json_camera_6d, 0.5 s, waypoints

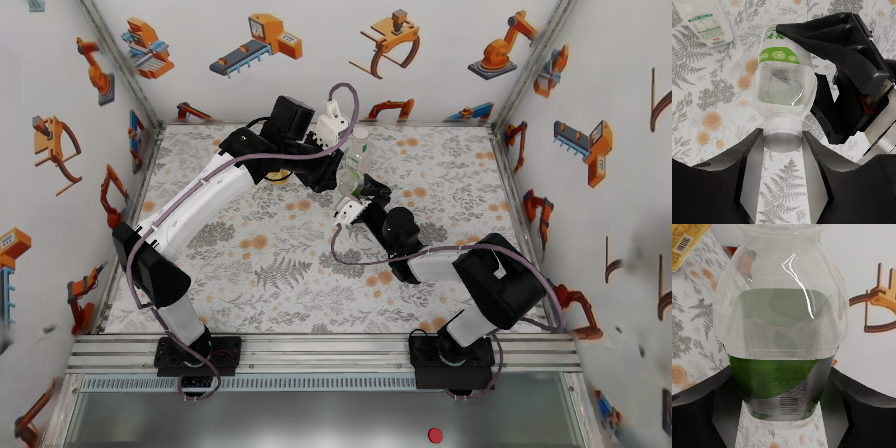R 57 -96 921, -54 -76 37, 57 -65 -50, 54. L -15 -103 827, 63 0 77, 59 65 -48, 31. Camera 944, 1 -49 -87
{"right": {"position": [0.057, -0.096, 0.921], "rotation": [-0.620, 0.060, -0.782, 0.570, -0.650, -0.502], "gripper": 0.054}, "left": {"position": [-0.015, -0.103, 0.827], "rotation": [0.506, -0.757, -0.414, 0.585, 0.654, -0.480], "gripper": 0.031}}

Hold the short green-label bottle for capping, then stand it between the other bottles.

{"right": {"position": [0.049, -0.093, 0.917], "rotation": [-0.607, 0.091, -0.789, 0.555, -0.662, -0.503], "gripper": 0.051}, "left": {"position": [-0.014, -0.100, 0.822], "rotation": [0.704, -0.410, -0.580, 0.320, 0.912, -0.256], "gripper": 0.020}}
